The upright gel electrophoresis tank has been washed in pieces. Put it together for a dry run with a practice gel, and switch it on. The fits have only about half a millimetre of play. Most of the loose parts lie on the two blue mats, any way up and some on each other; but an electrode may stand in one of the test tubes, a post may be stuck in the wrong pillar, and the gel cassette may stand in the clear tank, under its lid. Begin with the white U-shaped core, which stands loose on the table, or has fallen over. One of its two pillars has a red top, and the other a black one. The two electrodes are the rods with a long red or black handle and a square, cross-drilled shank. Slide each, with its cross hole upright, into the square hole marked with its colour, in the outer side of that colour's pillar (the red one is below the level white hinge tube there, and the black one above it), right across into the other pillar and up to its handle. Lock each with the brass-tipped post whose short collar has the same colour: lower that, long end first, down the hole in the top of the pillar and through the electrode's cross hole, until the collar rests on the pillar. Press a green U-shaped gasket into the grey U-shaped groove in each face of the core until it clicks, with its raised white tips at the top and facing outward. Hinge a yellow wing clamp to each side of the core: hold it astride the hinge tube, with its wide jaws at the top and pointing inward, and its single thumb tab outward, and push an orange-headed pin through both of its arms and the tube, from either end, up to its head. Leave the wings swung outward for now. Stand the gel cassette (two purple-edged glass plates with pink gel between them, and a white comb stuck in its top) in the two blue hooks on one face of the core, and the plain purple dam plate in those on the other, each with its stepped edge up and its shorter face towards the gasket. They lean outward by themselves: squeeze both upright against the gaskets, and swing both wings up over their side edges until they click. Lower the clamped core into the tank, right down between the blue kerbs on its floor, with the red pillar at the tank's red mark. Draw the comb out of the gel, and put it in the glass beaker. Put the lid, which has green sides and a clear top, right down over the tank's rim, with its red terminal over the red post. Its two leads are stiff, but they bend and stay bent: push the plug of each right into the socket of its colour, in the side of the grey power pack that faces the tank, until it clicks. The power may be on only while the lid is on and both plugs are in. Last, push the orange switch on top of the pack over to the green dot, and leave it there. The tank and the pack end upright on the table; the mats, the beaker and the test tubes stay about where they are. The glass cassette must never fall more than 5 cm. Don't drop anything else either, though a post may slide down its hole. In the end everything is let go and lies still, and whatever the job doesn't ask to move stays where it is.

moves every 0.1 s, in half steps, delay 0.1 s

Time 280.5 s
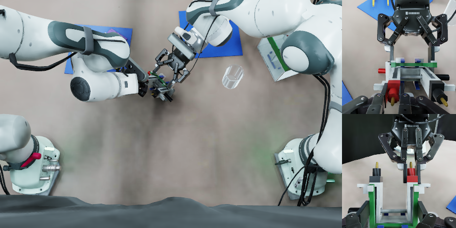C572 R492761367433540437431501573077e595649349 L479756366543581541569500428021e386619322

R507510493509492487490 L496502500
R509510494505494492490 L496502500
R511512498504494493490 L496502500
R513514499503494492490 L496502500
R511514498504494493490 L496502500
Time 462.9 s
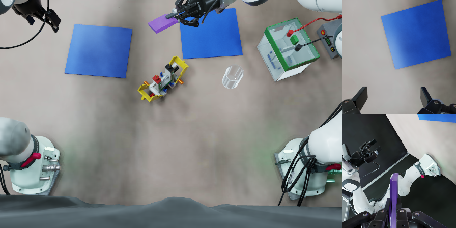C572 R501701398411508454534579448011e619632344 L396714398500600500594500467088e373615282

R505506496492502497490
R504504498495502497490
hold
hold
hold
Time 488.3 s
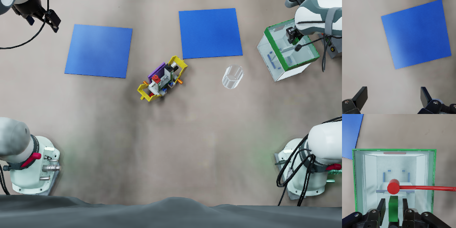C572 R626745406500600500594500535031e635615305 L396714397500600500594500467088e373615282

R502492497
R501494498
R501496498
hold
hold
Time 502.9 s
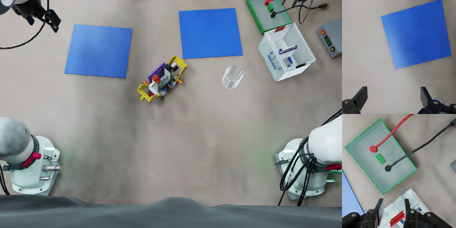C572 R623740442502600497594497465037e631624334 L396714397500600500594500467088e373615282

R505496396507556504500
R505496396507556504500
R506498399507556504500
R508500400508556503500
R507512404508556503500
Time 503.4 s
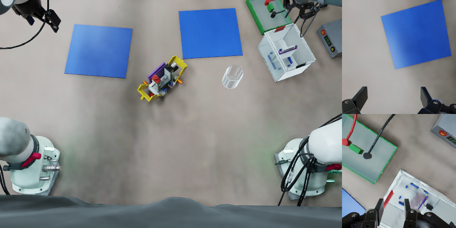C572 R624741425501600497575497434037e633619322 L396714397500600500594500467088e373615282

R509524408506554502500
R509538420507552500500
R509546434507548500500
R507542449507538500500
R505538463506528502500
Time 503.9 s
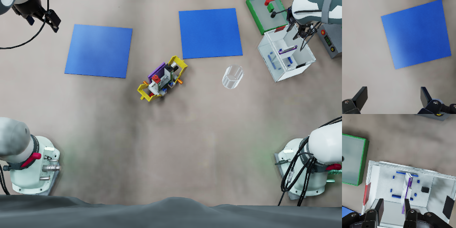C572 R625747412500600498549498413037e635617313 L396714397500600500594500467088e373615282

R506530473506518502500
R506524480506514502500
R506520483506510502500
R504520486504508500500
R506520487504508500500
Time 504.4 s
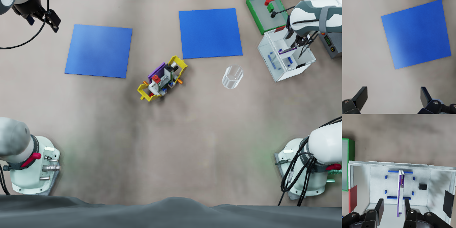C572 R626752407500600498540498408037e635617313 L396714397500600500594500467088e373615282

R505520489504508500500
R505522489504508500500
R505520492504506500500
R505516496504504500500
R504512498504504500500
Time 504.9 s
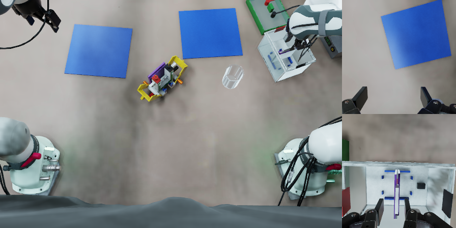C572 R626755405500600498537498407037e635617313 L396714397500600500594500467088e373615282

R504508500
R504508500
R504508500
R504508498
R504506498
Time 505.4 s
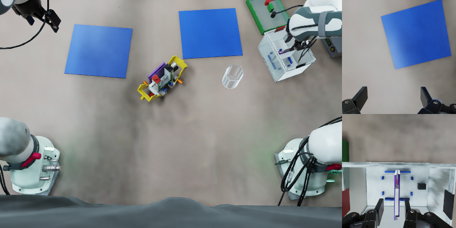C572 R626756406500600499536499407037e635617313 L396714397500600500594500467088e373615282

hold
hold
hold
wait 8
R500518500500500500492
R499532497500500500492
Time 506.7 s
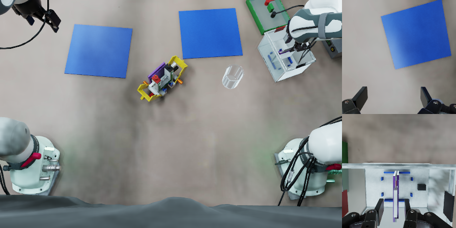C572 R626756405500600500535500406037e635617314 L396714397500600500594500467088e373615282

R500544496500500500492
R499542494
R499540494
R499534497
R499530497
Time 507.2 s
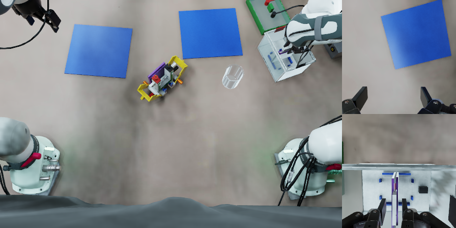C572 R626762405500600500535500406029e634618317 L396714397500600500594500467088e373615282

R499526497
R498524496
R498524496
R498524496
R498522496
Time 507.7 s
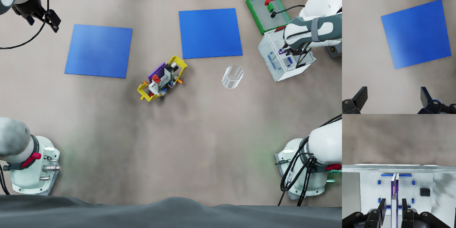C572 R627766405500600500535500406029e633619321 L396714397500600500594500467088e373615282

R498518496
R498512496
R498508496
R498504496
R497504498
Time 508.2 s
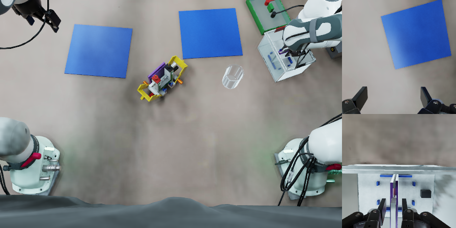C572 R627768405501600500536500407029e633619323 L396714397500600500594500467088e373615282

R497504498
R497504498
R498504496
R498504496
hold
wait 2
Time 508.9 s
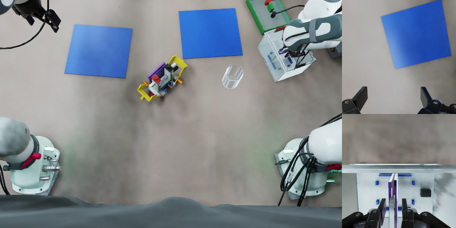C572 R626768404500600500534500406029e633619323 L396714397500600500594500467088e373615282

hold
R501498503498500499470
R501498503498500499470
R501498503498500499471
R502498501498500499485
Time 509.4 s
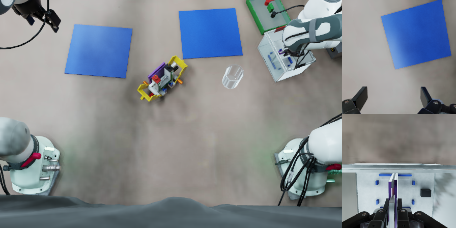C572 R626768404500600500535500406013e633619323 L396714397500600500594500467088e373615282

R501498503498500499487
R502498501498500499487
R501498503498500499487
R501498503
R501498503
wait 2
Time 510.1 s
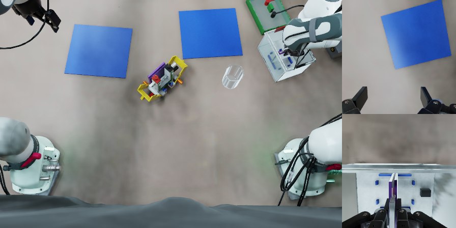C572 R626768405500600499535499406012e633619323 L396714397500600500594500467088e373615282

hold
hold
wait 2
R501478498
R501456498
R501426498
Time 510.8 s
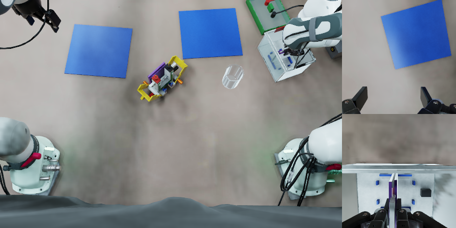C572 R626768405500600499535499406012e633619322 L396714397500600500594500467088e373615282

R501398498
R500370496504498500490
R500354493504496500490
R500344493506480499490
R497340493506464499490
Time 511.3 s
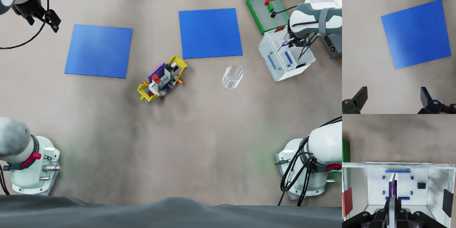C572 R626751406500600498537498407012e635616312 L396714397500600500594500467088e373615282

R486360496504452500490
R476380496504446500490
R463414498503444499490
R455440500503444499490
R445466500501444498490
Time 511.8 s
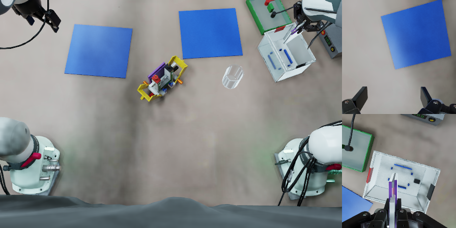C572 R622728406499600499561500421012e638615297 L396714397500600500594500467088e373615282

R439480499501444498490
R433490500501444498490
R431496500501444498490
R430498502500444500490
R429502507500444500490
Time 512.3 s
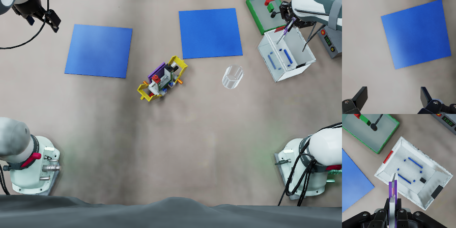C572 R610725406500600500584500446012e637615297 L396714397500600500594500467088e373615282

R428504508500444500490
R427506510500444500490
R424506510500444500490
R422506509501444503490
R422506509501444503490
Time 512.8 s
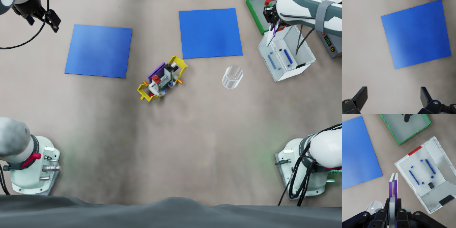C572 R598725405501600500598499479012e635615300 L396714397500600500594500467088e373615282

R421506508501444503490
R419508507501444503490
R419508504502444504490
R417508503502444504490
R418508502502444504490
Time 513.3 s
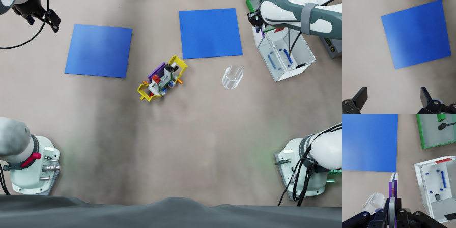C572 R585726404502600500599498514012e632615304 L396714397500600500594500467088e373615282

R420508498502446504490
R420508496502446504490
R421510494502446504490
R420510491502444504490
R419510488504444505490
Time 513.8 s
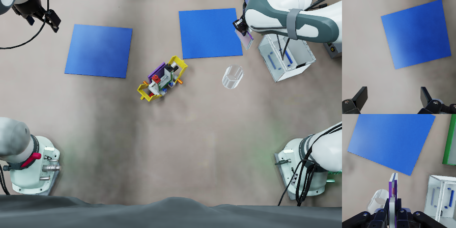C572 R571728402502600501588498547012e629616306 L396714397500600500594500467088e373615282

R422510485504444505490
R422512481504444505490
R423512479505444503490
R423512476505444503490
R424512474505444503490
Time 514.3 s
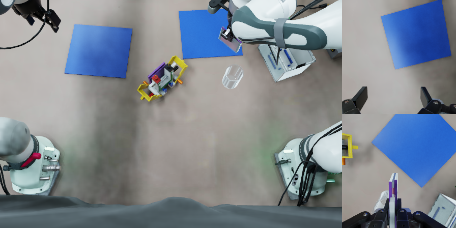C572 R558730397501600502567497574012e626616308 L396714397500600500594500467088e373615282

R426512471505444503490
R427512469506446502490
R428512468506446502490
R427514465506444502490
R428514463509444501490
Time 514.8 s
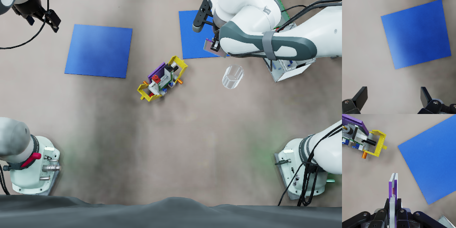C572 R546732389500600504539496592012e623617308 L396714397500600500594500467088e373615282

R430514462509444501490
R431514460509444501490
R432516458509442501490
R433516459509442501490
R432516458508442503490
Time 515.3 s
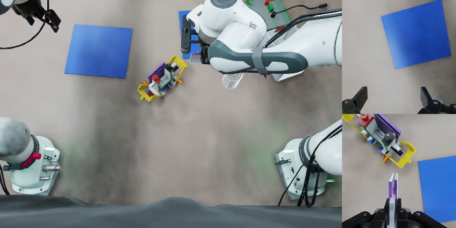C572 R533734379499600507505493600012e620617308 L396714397500600500594500467088e373615282

R432516458508444503490
R431516460508444503490
R429516459508444503490
R427514458508444503490
R426514459508444503490
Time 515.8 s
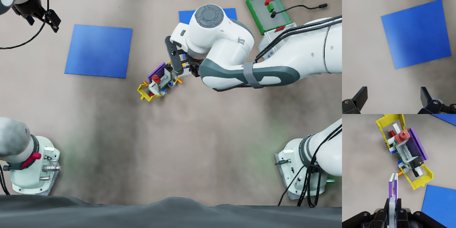C572 R522737370496600509471490595012e617618309 L396714397500600500594500467088e373615282

R426516459508444503490
R428530472506444502490
R432544484506446502490
R448540500503460502490
R459546512502470504490
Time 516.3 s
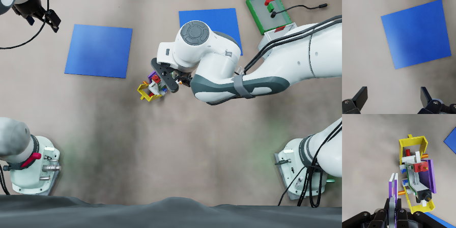C572 R511741362493599510441488580012e612620311 L396714397500600500594500467088e373615282

R466544519502478504490
R471542522502482504490
R476534523502486504490
R480528523502490504490
R481522521502492504490
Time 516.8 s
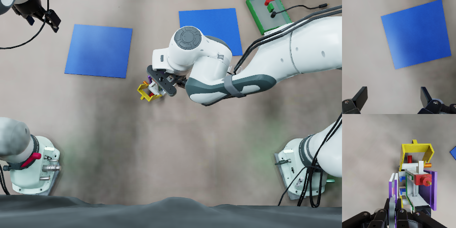C572 R507749363492599509432488573012e606623317 L396714397500600500594500467088e373615282

R484518521502494504490
R485518519502496504490
R485518519502496504490
R485518516502496504490
R486514515502496504490
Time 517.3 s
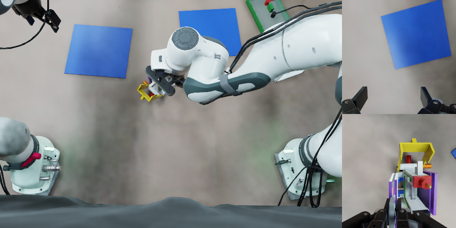C572 R506753365492599509431488572012e604625319 L396714397500600500594500467088e373615282

R487508513502496504490
R490504512
R491500511504498505490
R491500511504498505490
R492500509
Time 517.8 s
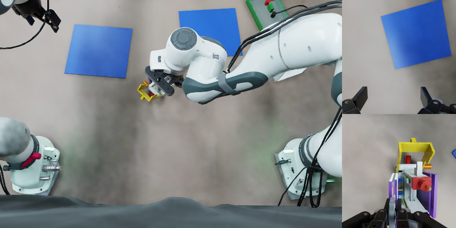C572 R505754365492599509431488571012e603626320 L396714397500600500594500467088e373615282

R496500507
R498502503
hold
hold
hold
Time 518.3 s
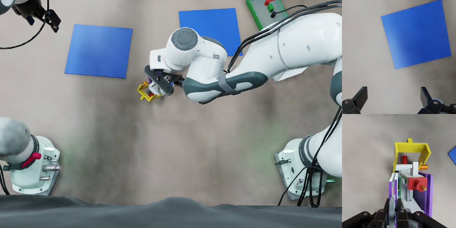C572 R504754366490599510431486571012e602626321 L396714397500600500594500467088e373615282

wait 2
R502504501
R501508503
R500512504
R497516505
R494518506
R493518507
R491514506
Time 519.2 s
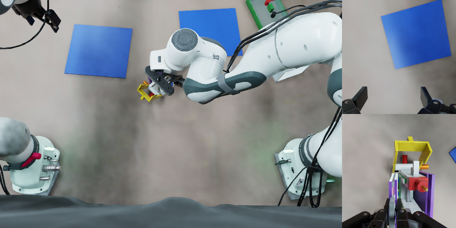C572 R504756367490599510430486570012e602627322 L396714397500600500594500467088e373615282

R488510507
R487506508
R486504507
R486504507
R487506506
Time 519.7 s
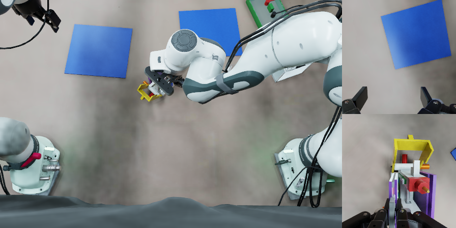C572 R503758368490599510430486570012e600628323 L396714397500600500594500467088e373615282

R490508505
R491510503
R491512503
R491514503
R489514502497502498490
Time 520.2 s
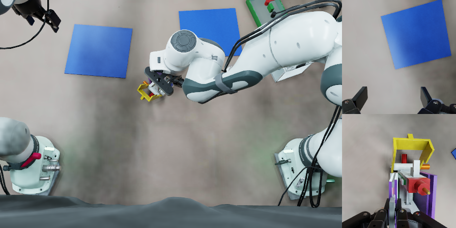C572 R503760368490599510430486570012e600629324 L396714397500600500594500467088e373615282

R489514502
R489514502494502494490
R493516500493502493490
R496516500492502490490
R496514500491502492490
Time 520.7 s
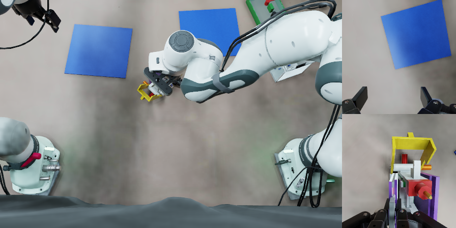C572 R503763369491599509430488570012e598630326 L396714397500600500594500467088e373615282

R495514497493500493490
R495514497494500494490
R498514496493500496490
R498516496493500496490
R499514497495500497490
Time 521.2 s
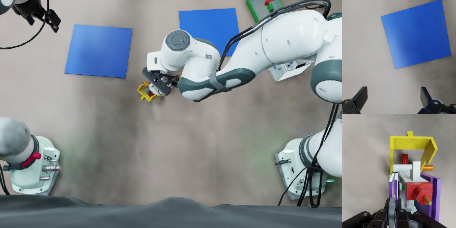C572 R502765369493600507430490571012e596632327 L396714397500600500594500467088e373615282

R499510497495500497490
R499506497
hold
hold
hold
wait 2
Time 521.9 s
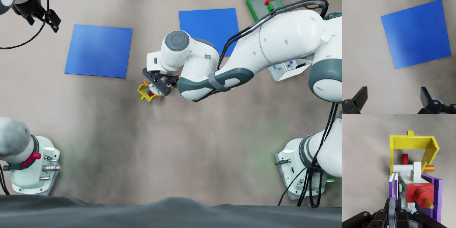C572 R502766369494600507430491571012e596633328 L396714397500600500594500467088e373615282

hold
hold
R500502496
R500502496
R500502496
